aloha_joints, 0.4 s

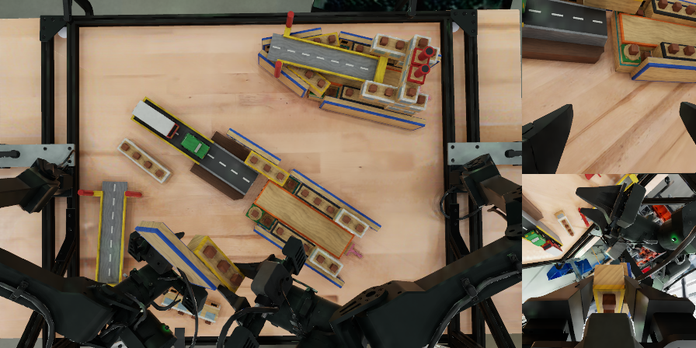R joints 28 110 108 -36 36 62, -148 49 296, 24 83 -50, -69 51 51, 31. L joints -39 94 67 -47 -40 -93, -135 129 139, 36 -57 -74, -57 -76 31, 79. Camera -3 -2 851, 2 0 -100, -1 -100 0
[-0.672, 1.644, 1.176, -0.813, -0.699, -1.616, 0.98, 0.494, 1.924, 1.887, -0.634, 0.628, 1.088, 0.39]

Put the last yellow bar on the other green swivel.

[-0.856, 1.999, 1.240, -0.855, -1.148, -1.710, 1.00, 0.367, 2.045, 1.894, -0.873, 0.427, 0.924, 0.00]
